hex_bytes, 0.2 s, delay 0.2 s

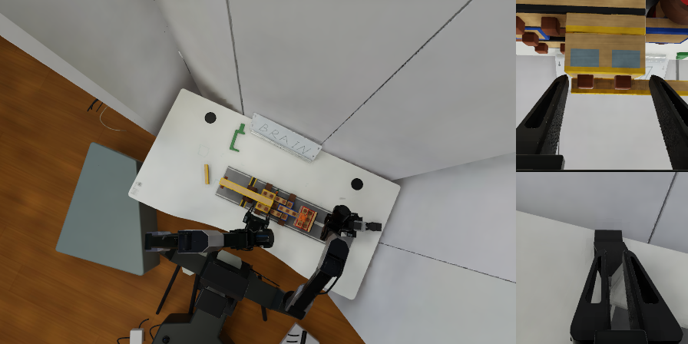R 496 1342 -106, 96 25 -11, -12 0 -99, 18. L 15 1304 -33, 29 70 65, -92 2 39, 72. Camera 1430, 0 99 11, 100 0 0

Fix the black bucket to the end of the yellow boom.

7F980B804800800800D2278E90B74C7B686365B504
